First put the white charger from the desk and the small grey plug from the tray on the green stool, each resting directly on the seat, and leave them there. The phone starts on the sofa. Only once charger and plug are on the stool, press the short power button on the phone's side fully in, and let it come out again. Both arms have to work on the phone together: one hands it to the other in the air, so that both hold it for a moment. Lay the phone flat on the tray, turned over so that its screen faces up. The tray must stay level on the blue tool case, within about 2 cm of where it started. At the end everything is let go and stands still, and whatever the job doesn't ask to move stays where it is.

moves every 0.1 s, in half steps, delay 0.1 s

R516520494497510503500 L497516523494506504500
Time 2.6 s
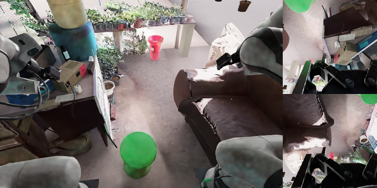C546 R593595379497588548400501491087e593555229 L403594362494587549400497493088e430554214

R531540487494518504500 L496532546491512507500
R559574477490536509500 L489558587481522514491
R583600468486548512500 L487578623476530520491
R601618462484558513500 L485592650468534524485
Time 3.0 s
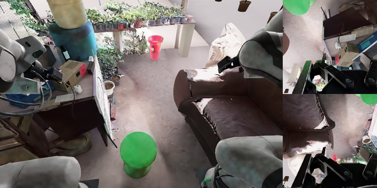C546 R597601377498589545400498500087e590555229 L403599367494589546400494498083e429549220

R608628461482564512500 L482598666465538526493
R610630462482566512500 L478598675463538526487
R610632462482566512500 L477598679464540528494
R610632462481566514500 L477596679465540526488
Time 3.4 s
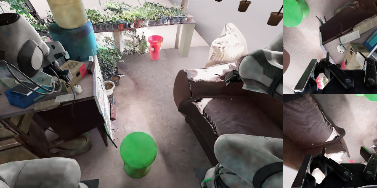C546 R612620371504593535405493530087e580552232 L401614386490594532403484517069e424532248

R611632462481566514500 L477594677467540527494
R611634462479566513500 L478596666469538526489
R611634462479566513500 L475600657472534525495
R611636462477566514500 L472606623479526519495
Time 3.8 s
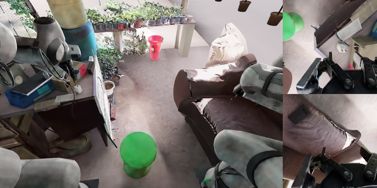C546 R627639364507597525420490559087e575542245 L398630408483597519410477537057e421528283

R611638462477566514500 L469610593486520513500
R614638461474566515500 L470594561492514508500
R619636465474566515500 L470576540498510506500
R617628469475562513500 L473538523500506504500
